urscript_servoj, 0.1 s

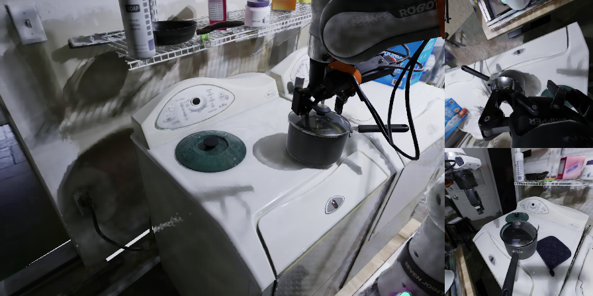R joints -7 -43 11 -154 -6 112 23, 332 -17 225, 4 -21 -98, 31 93 -19, 88. Camera 0 525 561, 65 -48 -58, -59 -80 0
servoj([-0.1149, -0.7587, 0.1882, -2.6827, -0.1043, 1.9627, 0.3930])
rq_move(0)

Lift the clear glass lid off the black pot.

servoj([-0.1643, -0.6378, 0.0794, -2.5748, -0.1196, 1.9741, 0.2663])
